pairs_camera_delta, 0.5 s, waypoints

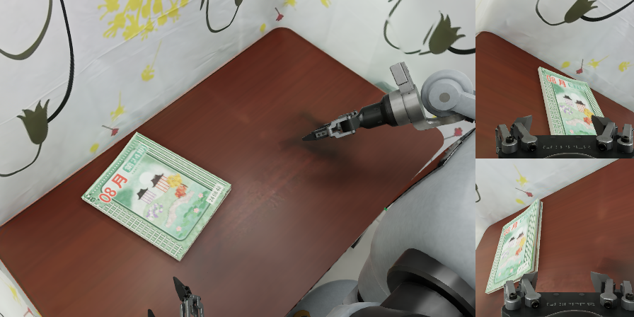R 165 -54 1016, -85 26 47, 42 -23 88, 68. L -134 244 791, -43 -49 76, 60 -78 -17, 77. Camera 953, 0 -52 -85

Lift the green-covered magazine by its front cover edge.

R: position x=-59 y=+32 z=+7 rotation rx=-13.9 ry=-4.3 rz=+2.5 grip=-18 | L: position x=+14 y=-1 z=+16 rotation rx=+9.3 ry=+4.4 rz=-9.7 grip=-12
